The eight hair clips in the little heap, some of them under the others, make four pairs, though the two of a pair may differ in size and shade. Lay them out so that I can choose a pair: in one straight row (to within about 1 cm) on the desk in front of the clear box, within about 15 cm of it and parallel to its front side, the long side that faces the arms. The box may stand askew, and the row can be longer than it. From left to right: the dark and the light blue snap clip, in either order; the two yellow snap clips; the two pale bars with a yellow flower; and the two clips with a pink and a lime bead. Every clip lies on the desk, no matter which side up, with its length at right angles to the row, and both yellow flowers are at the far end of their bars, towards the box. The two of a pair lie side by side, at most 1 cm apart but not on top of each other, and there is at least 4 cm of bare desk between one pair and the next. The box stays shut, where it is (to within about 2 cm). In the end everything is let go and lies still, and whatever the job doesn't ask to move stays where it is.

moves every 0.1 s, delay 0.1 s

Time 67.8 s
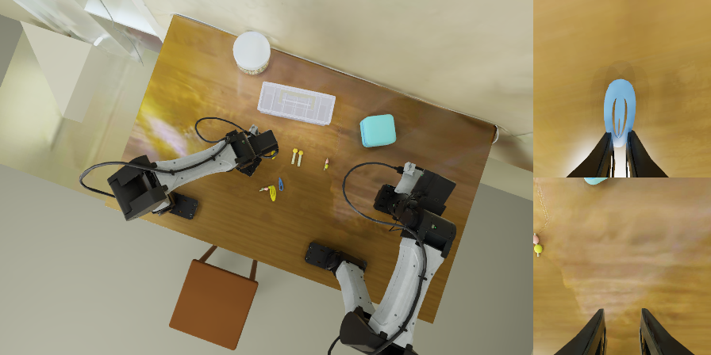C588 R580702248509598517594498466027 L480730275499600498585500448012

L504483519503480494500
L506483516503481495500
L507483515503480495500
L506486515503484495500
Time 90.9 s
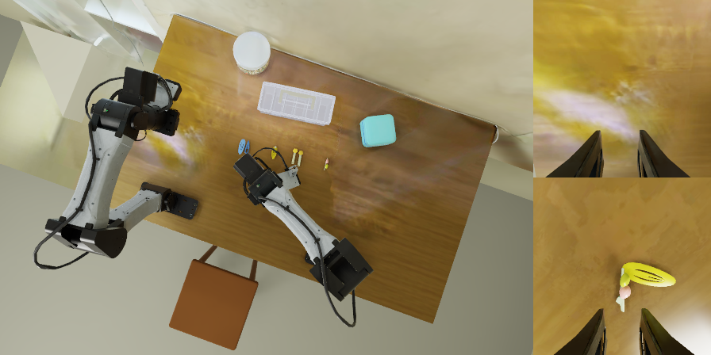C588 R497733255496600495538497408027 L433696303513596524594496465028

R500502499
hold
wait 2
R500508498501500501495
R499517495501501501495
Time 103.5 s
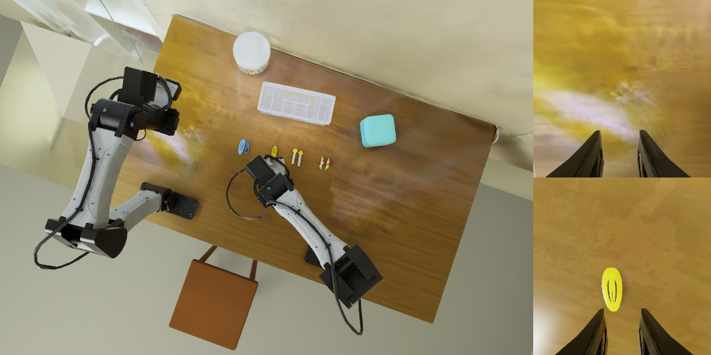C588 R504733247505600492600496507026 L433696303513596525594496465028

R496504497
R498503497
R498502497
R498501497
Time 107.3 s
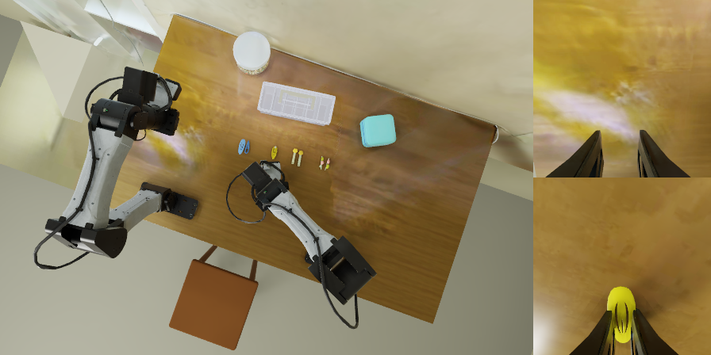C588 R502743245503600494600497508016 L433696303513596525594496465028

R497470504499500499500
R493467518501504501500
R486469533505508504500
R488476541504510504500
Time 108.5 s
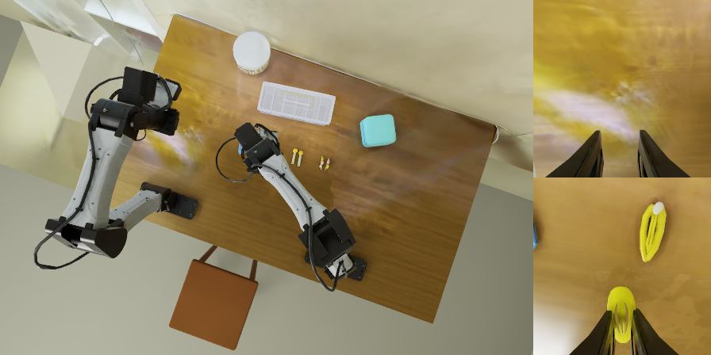C588 R496734270504599491599495490016 L433696303513596525594496465028

R496488528503508502500
R497488527503508502500
R499489523503507502500
R502493518503506502500
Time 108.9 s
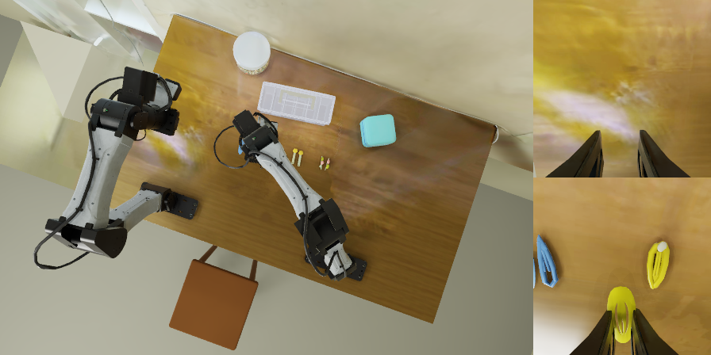C588 R495734276503600491599495484016 L433696303513596525594496465028

R504495513503504502500
R506496512502503502500
R506497510
R506500510
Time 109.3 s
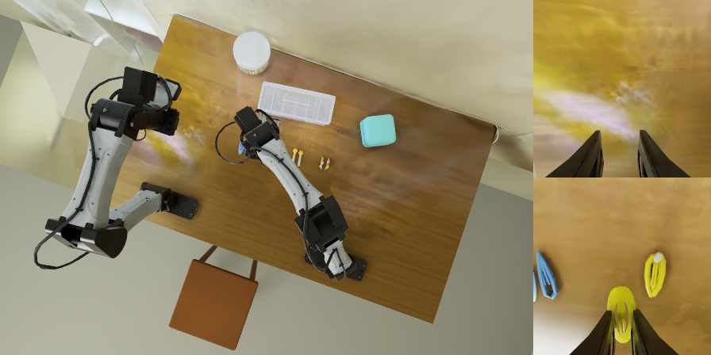C588 R496734279503600491598495480016 L433696303513596525594496465028

R504502509
R504501506
R504500504
R504499503
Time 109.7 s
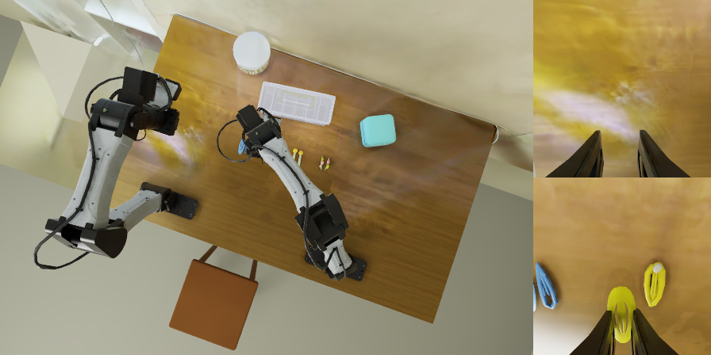C588 R496736280502600492598496479016 L433696303513596525594496465028

R504498504
R504498504
R504498504
R503498503
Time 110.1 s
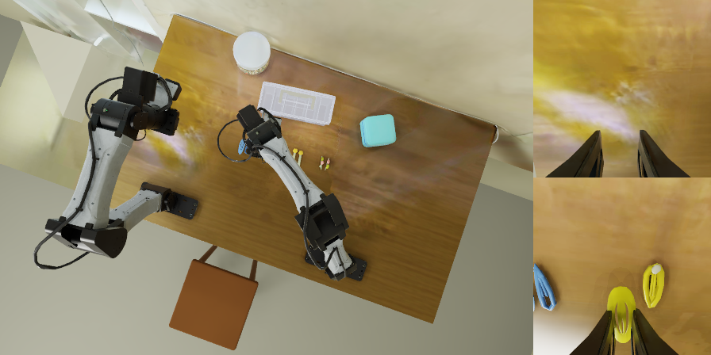C588 R496736281502600492598496479016 L433696303513596525594496465028

R501498501
R499498500
R499498500
R499498500
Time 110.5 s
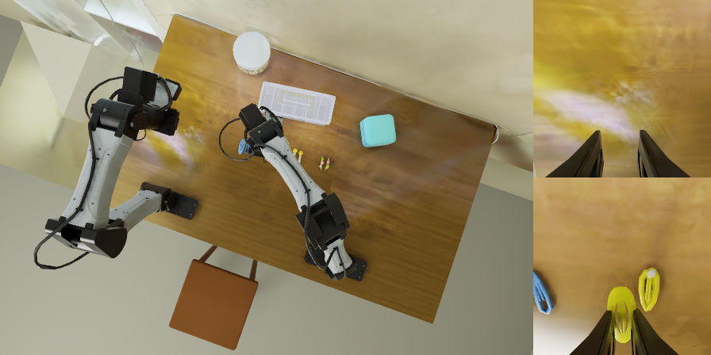C588 R497736281502600492598496479016 L433696303513596525594496465028

R499498500
R499498500
R499498500
R499498500
R500498500
R500498500
R501502501
R502507501502500500500
R502510502
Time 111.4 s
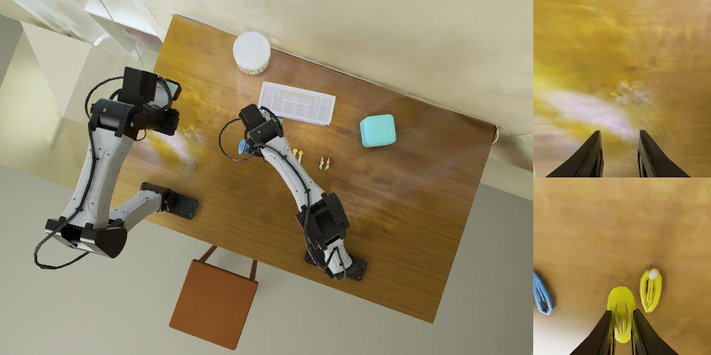C588 R497737282502600492598497479016 L433696303513596525594496465028

R503510502
R502505503
R502506502
R502505500
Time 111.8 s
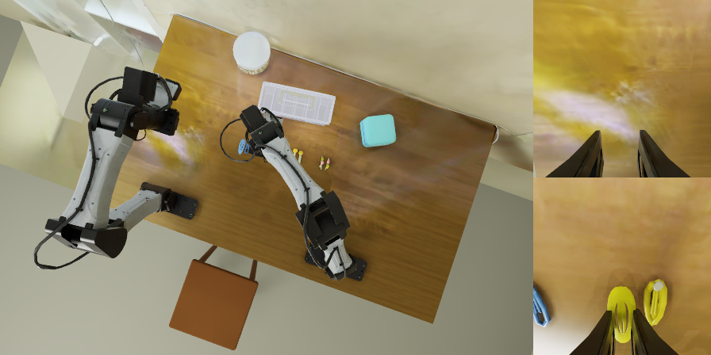C588 R497739282501600493598498479016 L433696303513596525594496465028

R502504501
R502505500
R502504500
R502504500
R502505500
R502504500
R502504500
R502504500499500498514
R502504500499500498509
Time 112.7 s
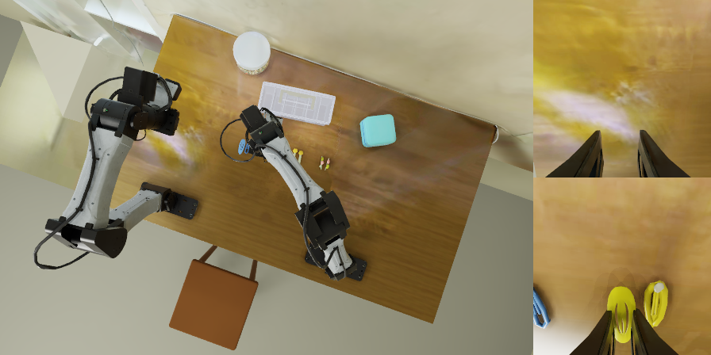C588 R497740282501600493598498479019 L433696303513596525594496465028

R501502501
R501498501
R500496502
R499496503
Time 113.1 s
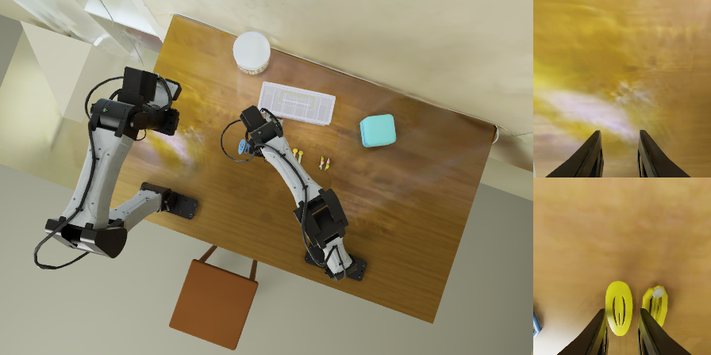C588 R498741282502600492598496479025 L433696303513596525594496465028

R498496503
R498492504502500502500
R498489503503500502500
R498485503503500503500
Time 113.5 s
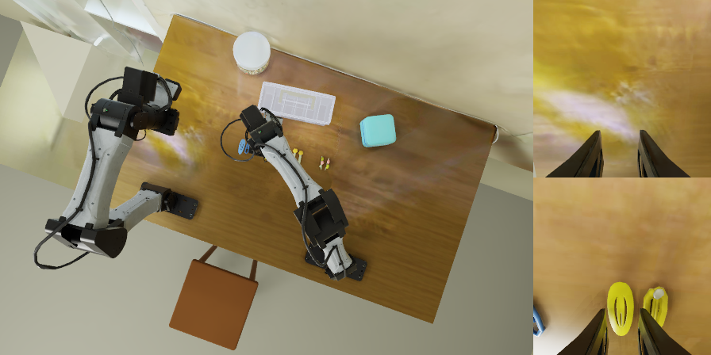C588 R497741283502600493598496479025 L433696303513596525594496465028

R497480503504500503500
R497473504502500502500
R496466505500500500500
R498463503507500500512
R502471498513500500512
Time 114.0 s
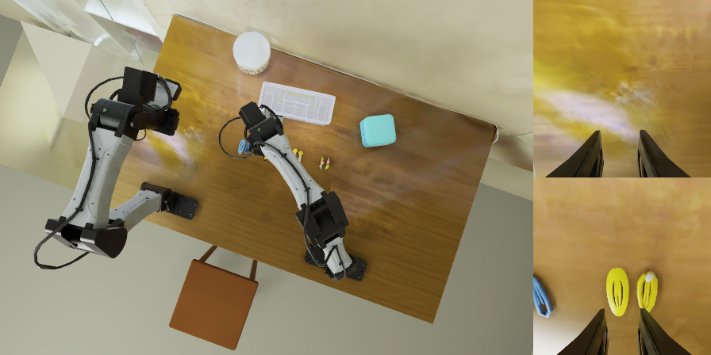C588 R498735283503600492598495479028 L433696303513596525594496465028

R514466481515500498517
R521449472518500497512
R522437468521500497518
R523436468522501497513
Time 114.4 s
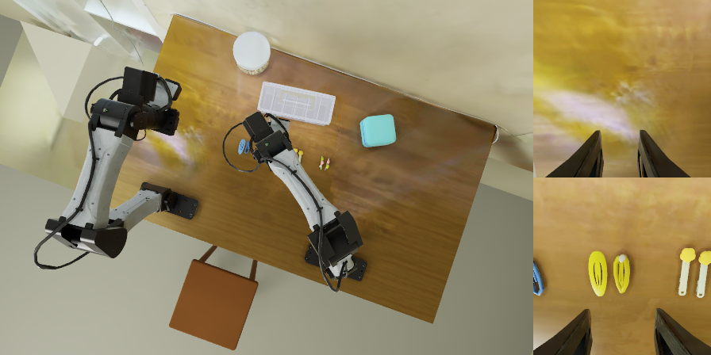C588 R503725278506600505598495479051 L433696303513596525594496465028

R521450473520501497506
R518464478518502496500
R511482487512502497500
R506493492507502498500
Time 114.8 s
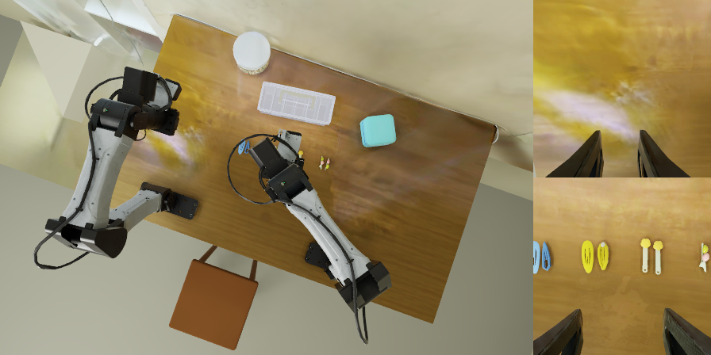C588 R509709271508596526598497479060 L433696303513596525594496465028

R503498496503502499500
R501499495
R500498495
R500498495
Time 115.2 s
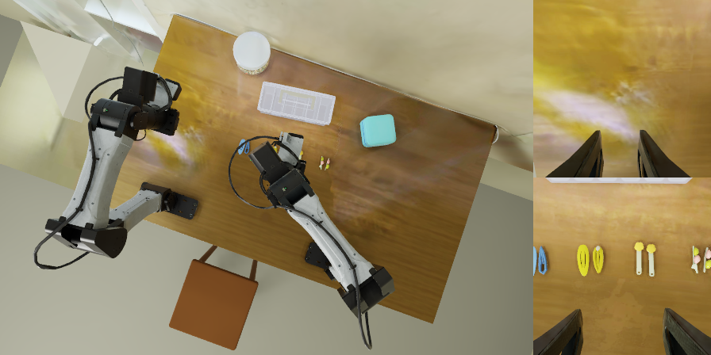C588 R510709271511595528597496478060 L433696303513596525594496465028

R500498495
R500497497
R500498499
hold
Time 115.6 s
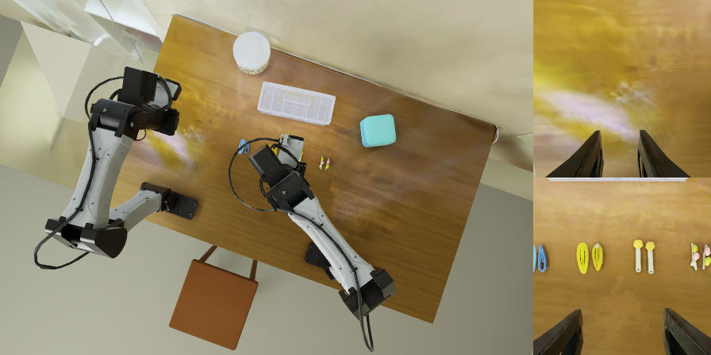C588 R510708270511595529597496478060 L433696303513596525594496465028

hold
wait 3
R505504500497500501500
R510509500493499501500
R519517501490499502495
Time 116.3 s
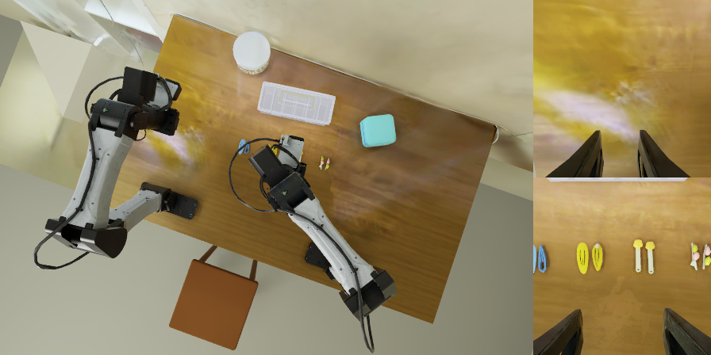C588 R511708270511595529597496477060 L433696303513596525594496465028

R529525501488499503495
R522522499489498502500
R520522499490496503495
R522524501490496504495
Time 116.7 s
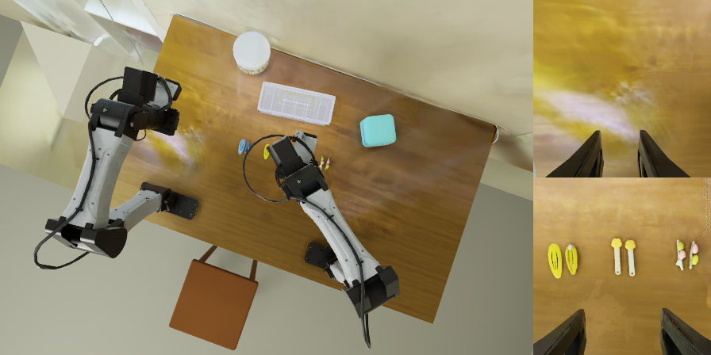C588 R519714270510597520597496475054 L433696303513596525594496465028

R525526500489496503500
R527527500489496503500
R526531501488495504500
R525532500488496503500
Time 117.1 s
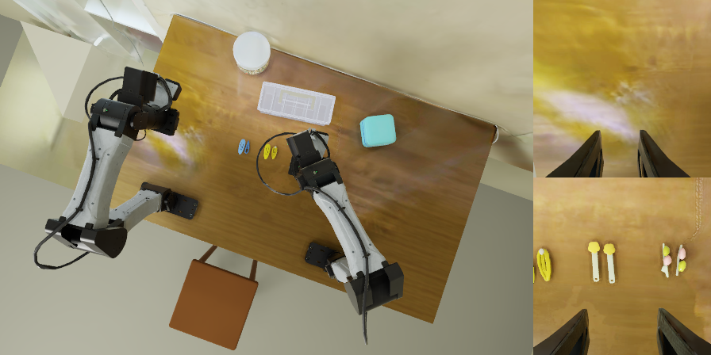C588 R527718271508599515597496475051 L433696303513596525594496465028

R526534499487495504495
R526533499487495504495
R520527499489496504495
R515524498488496504500
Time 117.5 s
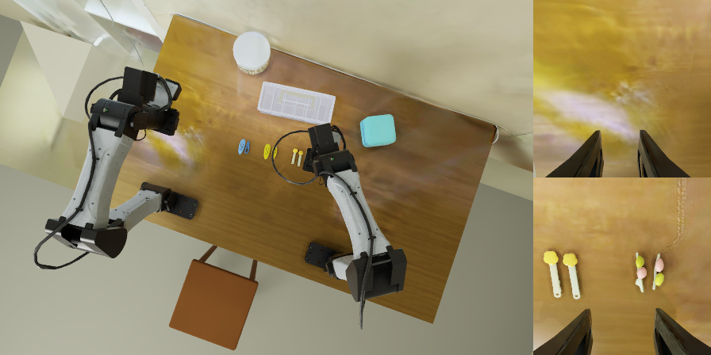C588 R539727271506600504597495475046 L433696303513596525594496465028

R512521499488496505500
R512521500490497505500
R509517504495497504500
R504513504498497504500
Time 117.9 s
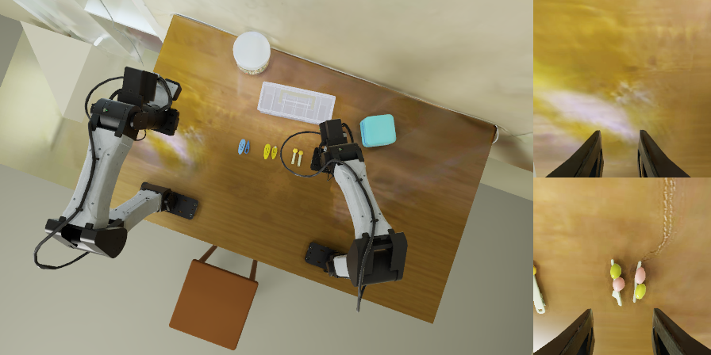C588 R544734270505600494597494477044 L433696303513596525594496465028

R502514503498498504500
R502518499496498503500
R502522496495499503500
R502521496495499503500
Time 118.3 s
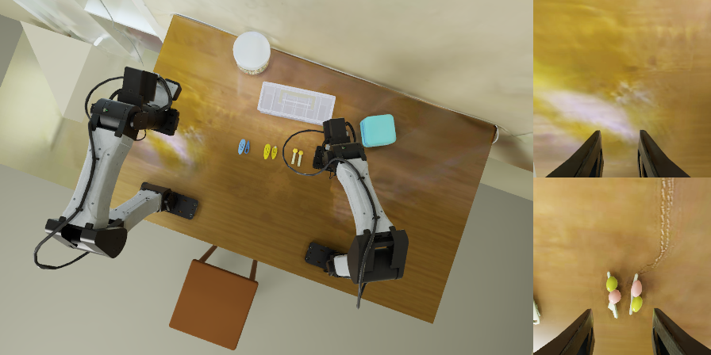C588 R546735272505600497597495478044 L433696303513596525594496465028

R501517496495499503500
R500516496496499503500
R499517496496499503500
R500518495495499503500
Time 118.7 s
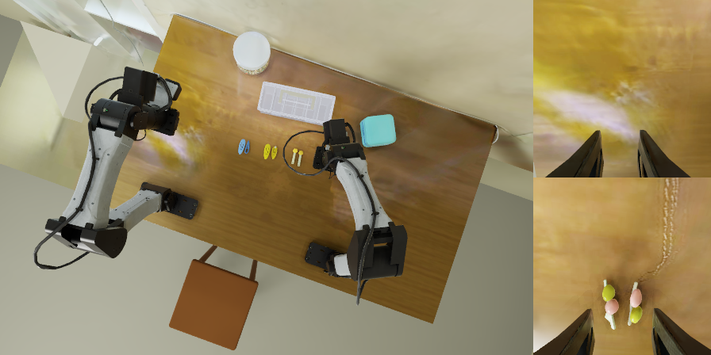C588 R546738272505600496597495478044 L433696303513596525594496465028

R500517496495499503500
R500516496496499503500
R499514496496499503500
R499512495496500503500
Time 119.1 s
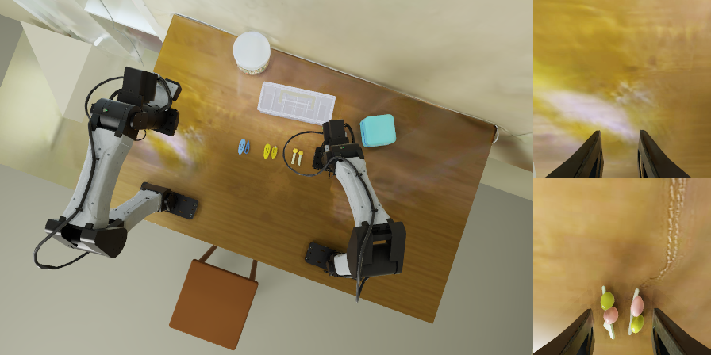C588 R546741272505600496598495479044 L433696303513596525594496465028

R499511496496500503500
R499510496496500503500
R499510496496500503495
R499510496496500503495
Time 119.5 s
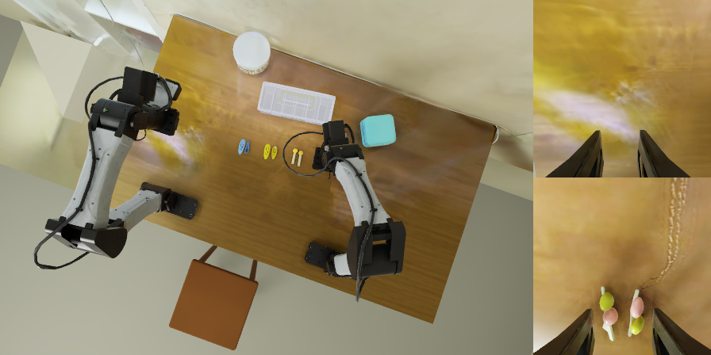C588 R546741272505600496598495479044 L433696303513596525594496465028

R499508497496499502495
R499504498498499502495
R500502500499499501495
R501502499499500500495
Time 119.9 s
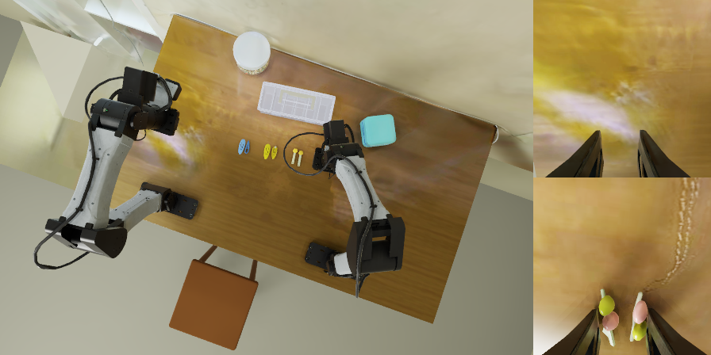C588 R546743271502600493598497479035 L433696303513596525594496465028

R501502499499500499495
R500502500499500499495
R500502500499500499495
R500501500499500499495
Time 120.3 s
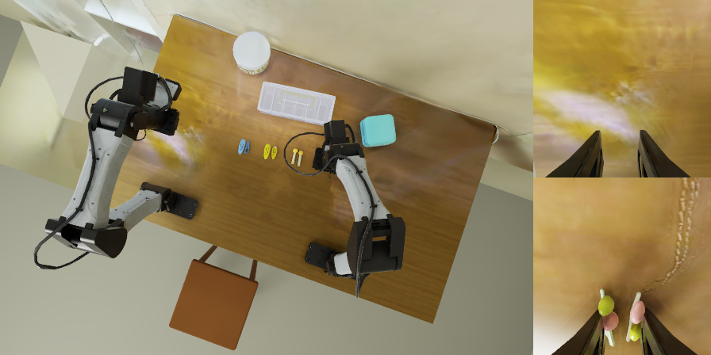C588 R546743271502600493598497479028 L433696303513596525594496465028

R500501500499500499495
hold
hold
hold
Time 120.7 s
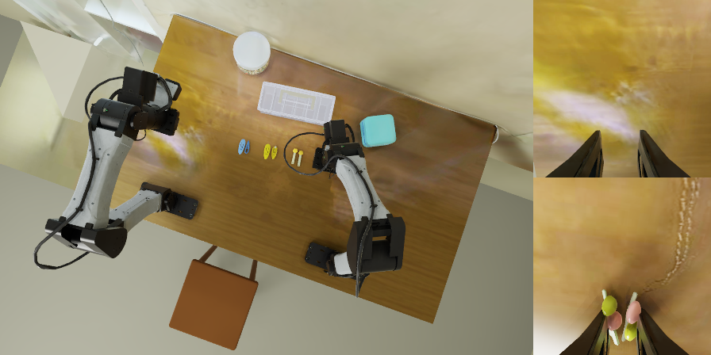C588 R546743271501600493598497479023 L433696303513596525594496465028

hold
hold
hold
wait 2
R500501500500500500515
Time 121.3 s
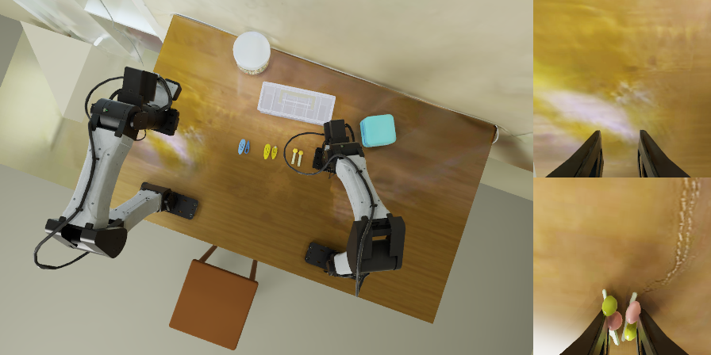C588 R546743271501600493598497479023 L433696303513596525594496465028

R500501500499500500515
R499494503502500501507
R498487506505500502500
R498478506503500501500
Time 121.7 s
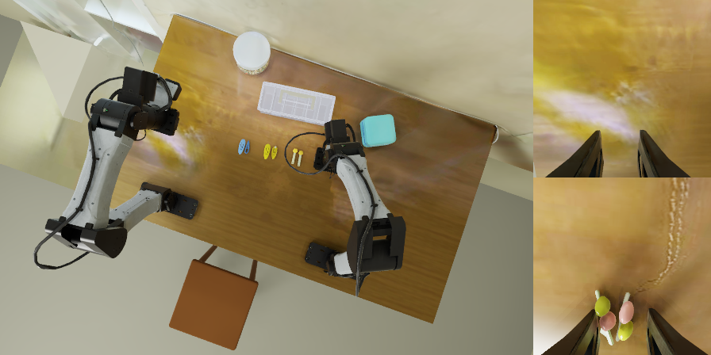C588 R547743271503600492598495478037 L433696303513596525594496465028

R497470506500500501500
R495464507506500500508
R494465507514500499508
R490455496518500498512
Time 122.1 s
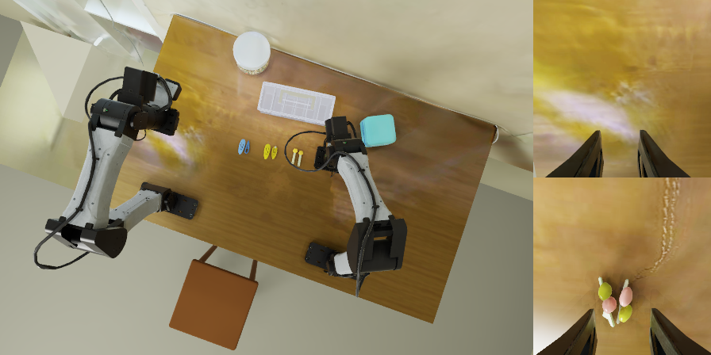C588 R546738270503599490598495479043 L433696303513596525594496465028

R487443487520500497508
R487436484522501496512
R489436480521503495508
R493448481519504495500
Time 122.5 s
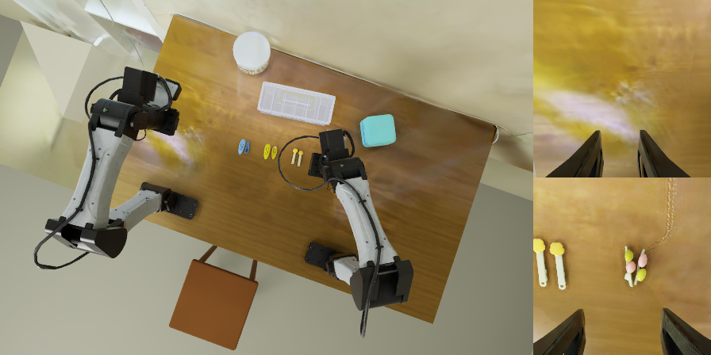C588 R541724267504600509598498481058 L433696303513596525594496465028

R497459484518504495500
R502475490512504496500
R505485494508504497500
R507491496505504498500
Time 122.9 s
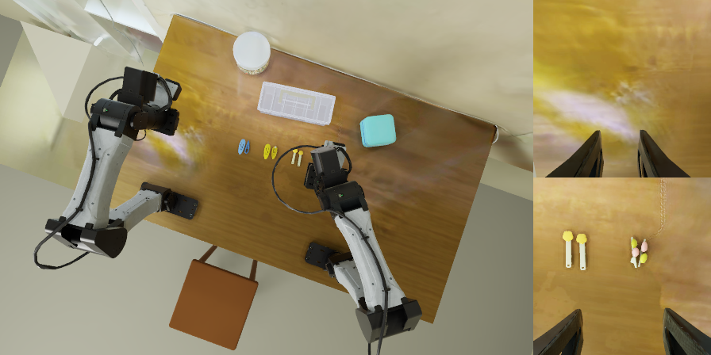C588 R538714264506597522598498481060 L433696303513596525594496465028

R505492496505503498500
R504490497505502499500
R503489498505501499500
R503490499504501500500
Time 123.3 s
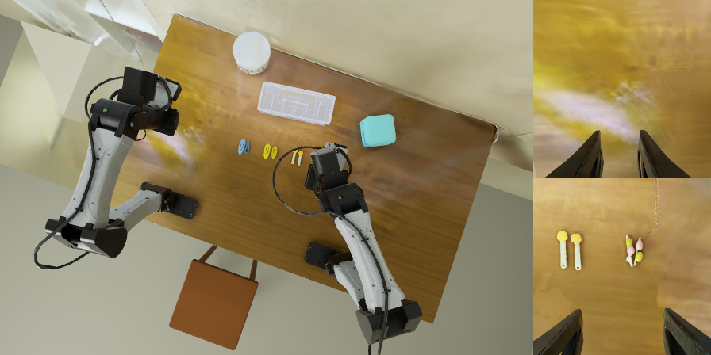C588 R539713263508597523598497478060 L433696303513596525594496465028

R502495499
hold
hold
hold
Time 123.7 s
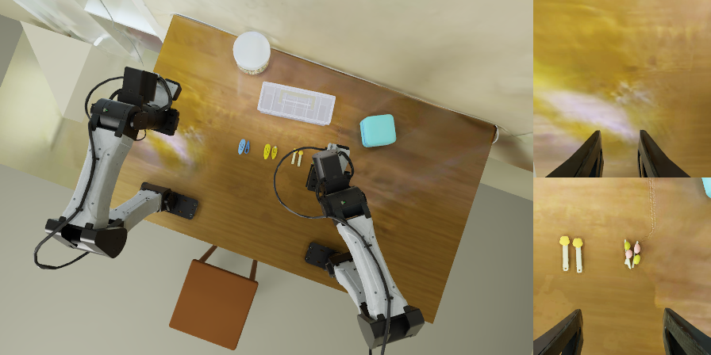C588 R539711263509596526597497478060 L433696303513596525594496465028

hold
hold
hold
hold
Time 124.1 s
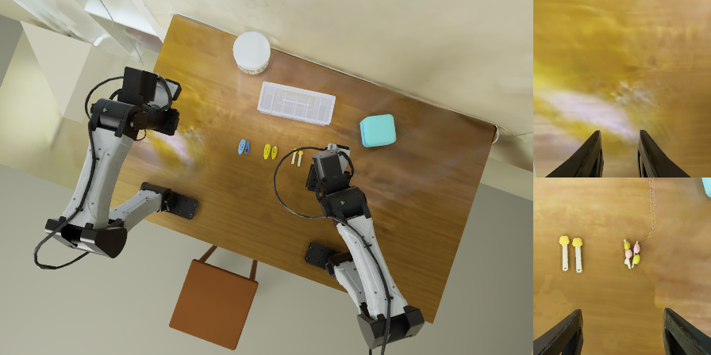C588 R540711263509596525597497478060 L433696303513596525594496465028

hold
hold
hold
hold
